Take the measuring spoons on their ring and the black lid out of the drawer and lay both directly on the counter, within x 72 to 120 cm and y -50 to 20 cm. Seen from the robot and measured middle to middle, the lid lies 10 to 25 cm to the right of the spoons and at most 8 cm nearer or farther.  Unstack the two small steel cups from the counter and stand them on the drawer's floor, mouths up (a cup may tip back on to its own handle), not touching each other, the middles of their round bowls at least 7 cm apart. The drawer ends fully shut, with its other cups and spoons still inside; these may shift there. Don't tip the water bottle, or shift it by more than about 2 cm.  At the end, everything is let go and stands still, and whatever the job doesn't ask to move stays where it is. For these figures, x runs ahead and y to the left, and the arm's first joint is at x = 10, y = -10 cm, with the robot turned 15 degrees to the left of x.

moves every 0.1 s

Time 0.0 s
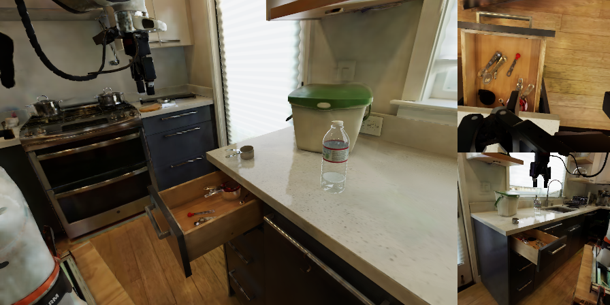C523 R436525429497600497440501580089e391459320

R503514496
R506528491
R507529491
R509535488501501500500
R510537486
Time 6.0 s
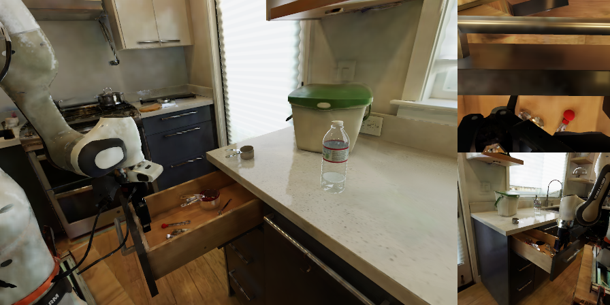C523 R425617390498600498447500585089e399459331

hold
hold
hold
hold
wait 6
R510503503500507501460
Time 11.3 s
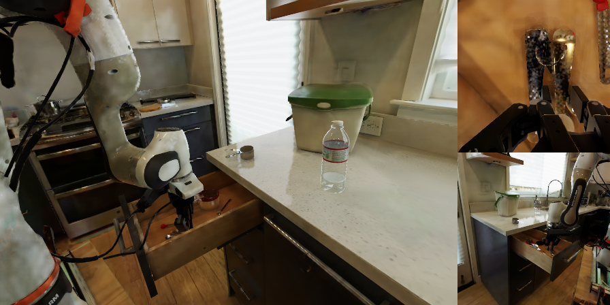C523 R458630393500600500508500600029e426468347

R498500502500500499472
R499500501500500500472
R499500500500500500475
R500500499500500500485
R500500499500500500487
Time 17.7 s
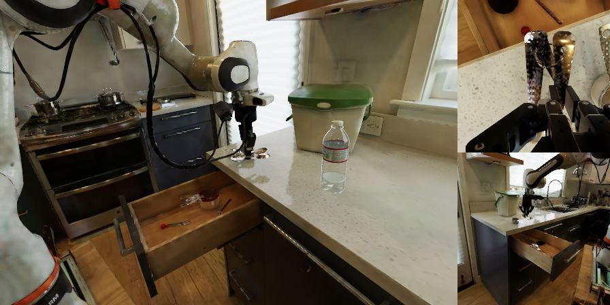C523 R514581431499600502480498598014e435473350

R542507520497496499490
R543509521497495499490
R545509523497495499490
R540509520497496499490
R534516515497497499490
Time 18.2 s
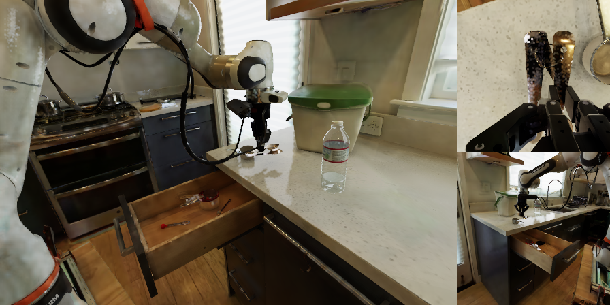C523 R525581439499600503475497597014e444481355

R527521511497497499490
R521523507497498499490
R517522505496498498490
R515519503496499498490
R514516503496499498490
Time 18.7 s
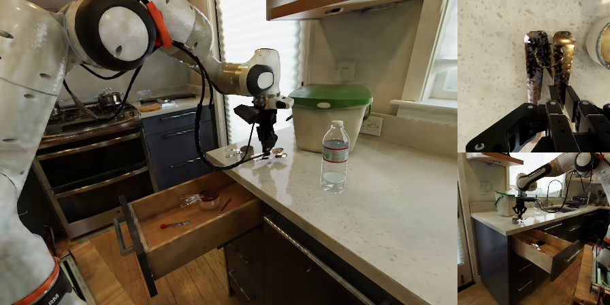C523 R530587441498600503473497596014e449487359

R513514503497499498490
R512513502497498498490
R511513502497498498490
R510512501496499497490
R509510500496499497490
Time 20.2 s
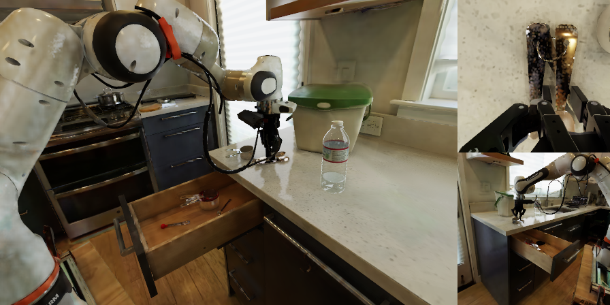C523 R534592443500600500471500596028e451492362

hold
hold
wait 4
R499488499
R499477499
R492460500500496500500
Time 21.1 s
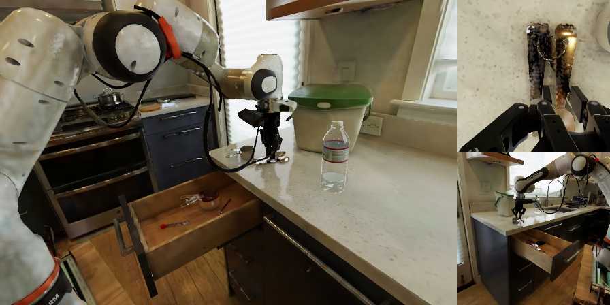C523 R534590443500600499472501596028e451491362

R484446500500492500500
R469448501501489500513
R458455502501487500513
R455469500501488500510
R449482497500487501500
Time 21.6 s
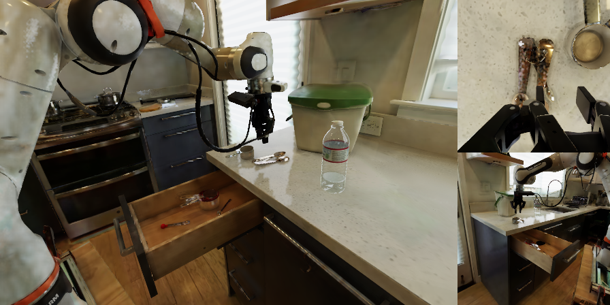C523 R526575445501600500462500593041e445484359

R448490495500488501500
R451493495500488501500
R463494495501491500500
R469495496502492499500
R474497497503493499500
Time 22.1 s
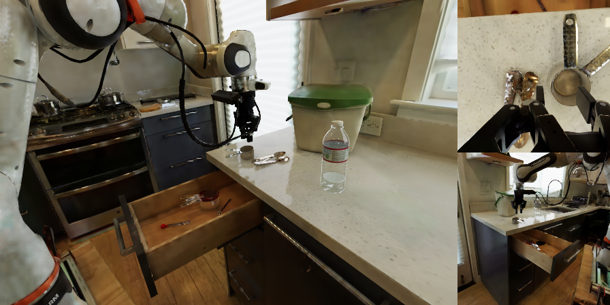C523 R512573445499600497454502589041e439478356

R475498498503493499500
R477498499503493499500
R479498500503494499500
R482497500503494499500
R484497500504495499500
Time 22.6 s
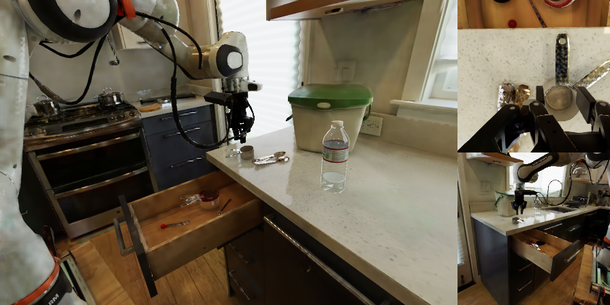C523 R506574445499600497450502586041e436475355

R484497500504495499500
R484497501504495499500
R486496501504495499500
R489496501504496499500
R491496501503497499500
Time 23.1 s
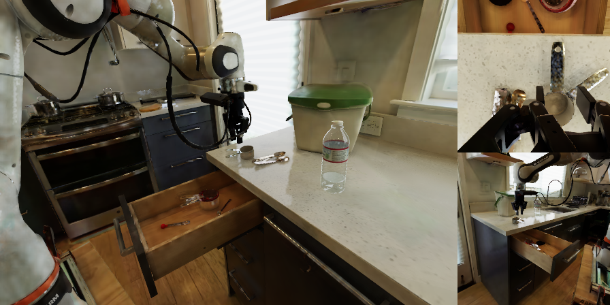C523 R503574445499600497448502585041e434474354

R493496501503497499500
R493497501503497499500
R494497501503497499500
R494497500503498500500
R495497500
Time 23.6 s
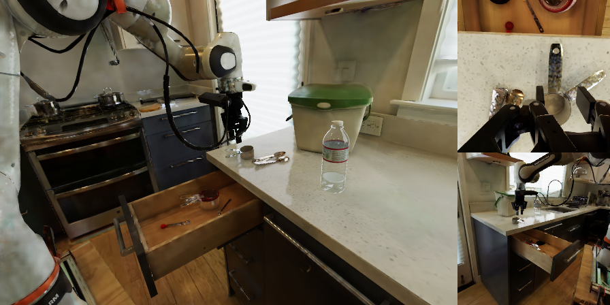C523 R502573445501600498446502584041e433473353

R497498500
hold
hold
hold
hold
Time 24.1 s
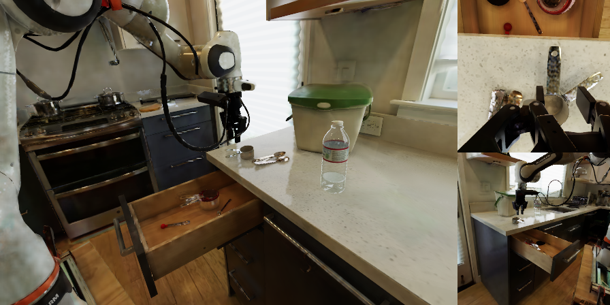C523 R501573445500600500446500584041e432472352

hold
R500501502
R500501502
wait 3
R501513501
R501524500
R501538500
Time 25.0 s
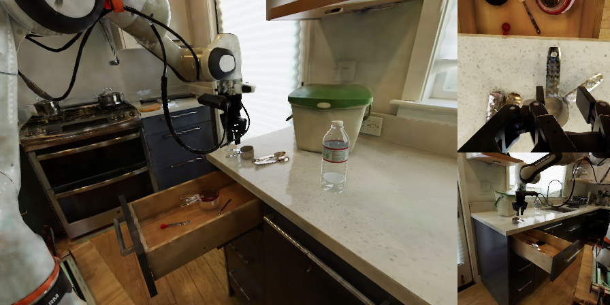C523 R501576445500600500445499584041e433473353

R501547499
R501543499
R502528498
R504513498
R505502497499500497460
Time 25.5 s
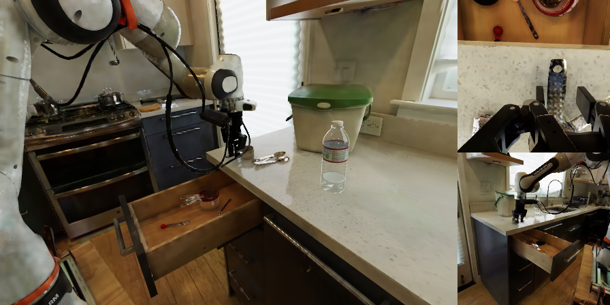C523 R500588446497600501445498584039e436476356

R505498497499500497460
R504498497498500497463
R504498496498500497474
R503498496498500498482
R502498497499501498482
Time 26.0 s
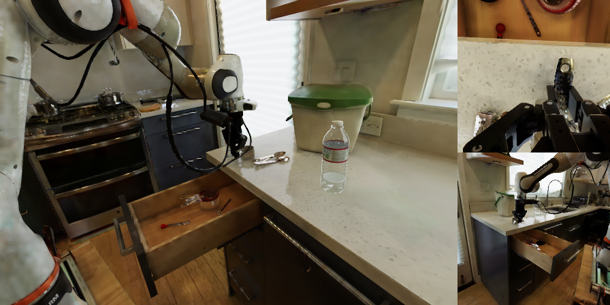C523 R501588445499600501445499583019e436476356

R501498498499501499482
R500498499
R499498500
R498499500
hold
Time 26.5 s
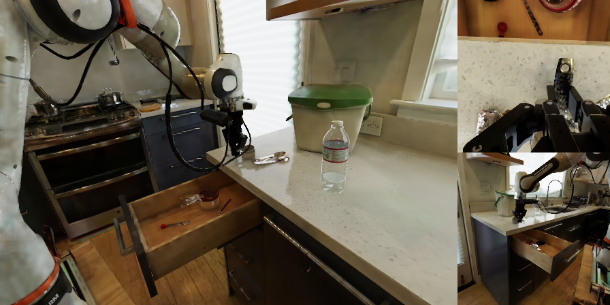C523 R502588445500600500445500584019e436476355

R499492499
R499485498
R499477498
R498472498
R498464498
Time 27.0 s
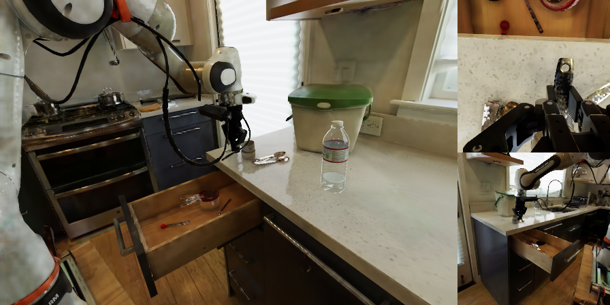C523 R502582445502600500446501584019e434474354

R498459499
R497469500
R496481502
R495493502500499503490
R495501503500499504490
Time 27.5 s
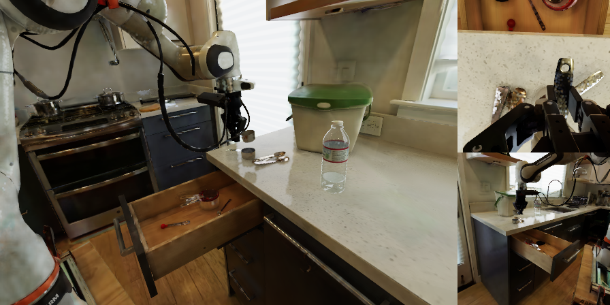C523 R503572444503600500446502584019e431472352

R496502503500499504490
R496502503500500504490
R497502504501499503490
R499501505
R500501504
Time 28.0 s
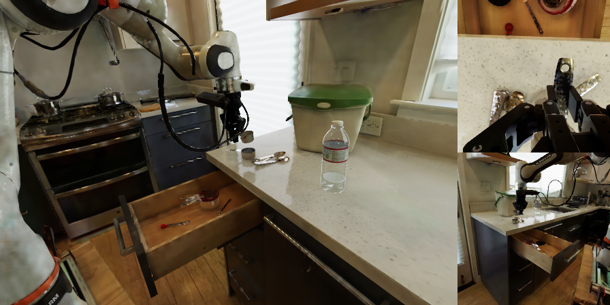C523 R501573444501600500446501584019e431472352

R501501503
R501501502
hold
hold
hold
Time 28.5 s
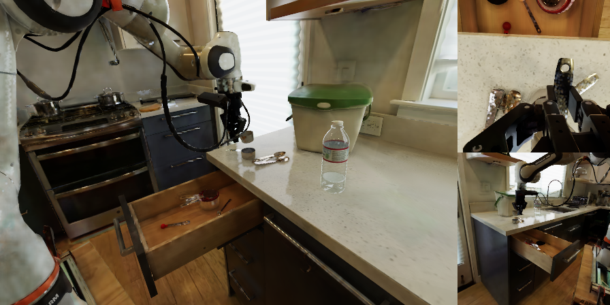C523 R501573445500600500445500584019e432472353

hold
hold
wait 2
R489497488
R479495477
R479495476
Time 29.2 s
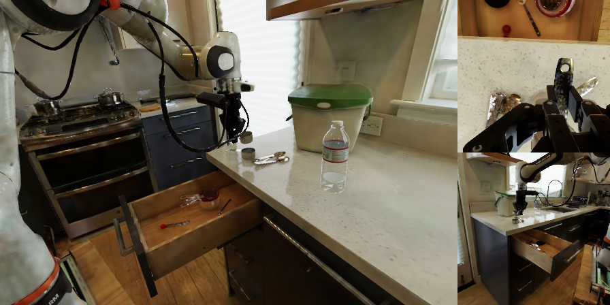C523 R500573443499600500445500584019e431471351

R473498468
R469502463
R466507459
R472506465
R472509464502501497490
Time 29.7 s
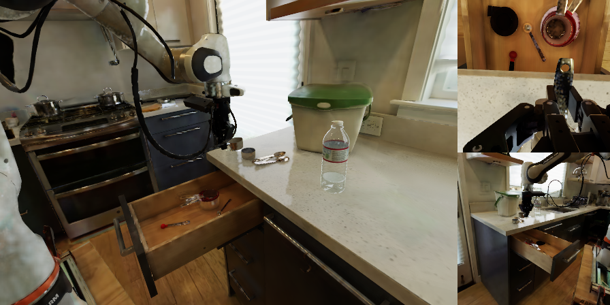C523 R490575433498600498445500583019e423466345

R471510464502501497490
R469513461502501497490
R475510468502500497490
R474511467502500497490
R474513466503500497490
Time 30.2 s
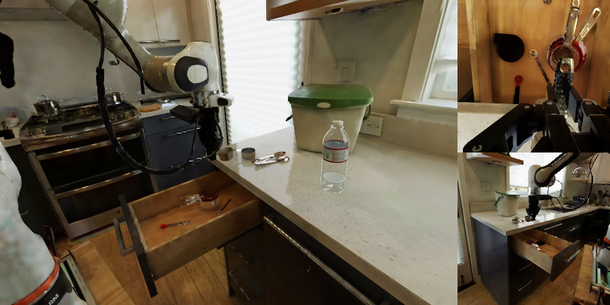C523 R480580423497600497445500584019e415462339

R471516463503500497490
R476513469503501496490
R476514468503501496490
R475515468503501496490
R472518465503500496490
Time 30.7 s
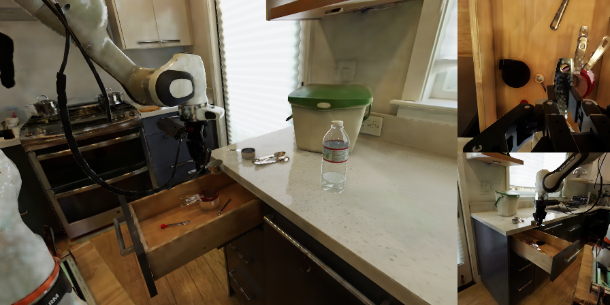C523 R471586412497600498445500584019e408460334

R477514471503500496490
R476515471503500496490
R475517472503500497490
R472521470503500497490
R478517475503500497490
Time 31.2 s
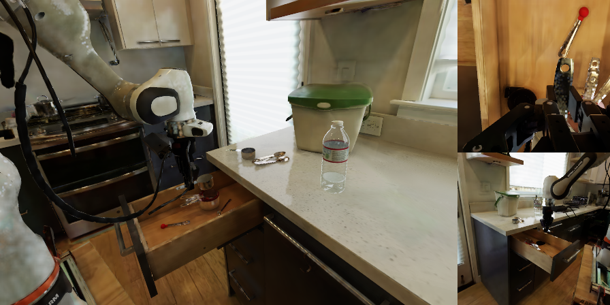C523 R462594402497600498446500584019e402459330

R478519475503500496490
R478522475503500496490
R476527473503500496490
R480521478503500497490
R482525480503500497490
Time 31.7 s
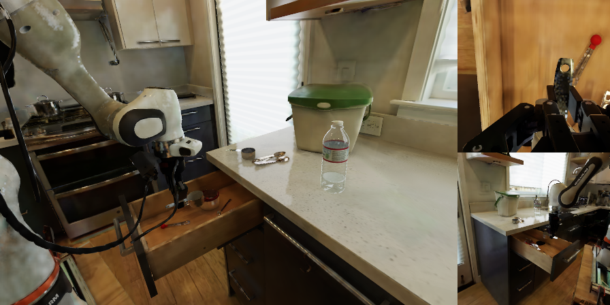C523 R454604393497600498446501584019e401459329

R484529483503500497490
R484534483503500497490
R486531487502500498490
R490530492
R494528497
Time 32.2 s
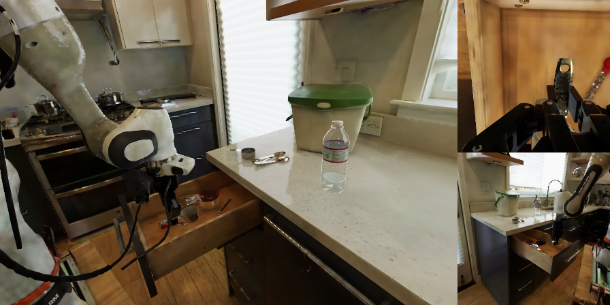C523 R449614388498600498445500584019e405460333

R498526499502500497490
R499524499502501497490
R499521498
R498517499
R498514499
